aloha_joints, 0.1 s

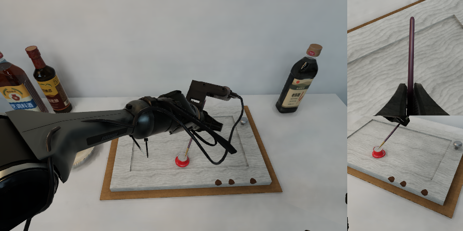R joints 29 0 -16 -1 46 0, 126 -222 199, 77 45 -45, 51 -86 0, 99. L joints -45 118 -86 29 23 -43, 420 -50 105, 59 -28 -75, -43 -90 -1, 4. Camera 17 15 540, 70 1 -72, -1 -100 -2
[-0.780, 2.058, -1.493, 0.514, 0.401, -0.743, 0.04, 0.514, -0.006, -0.281, -0.013, 0.804, -0.007, 0.99]

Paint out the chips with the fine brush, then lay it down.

[-0.872, 2.053, -1.530, 0.565, 0.452, -0.833, 0.00, 0.514, -0.006, -0.281, -0.013, 0.804, -0.007, 1.00]
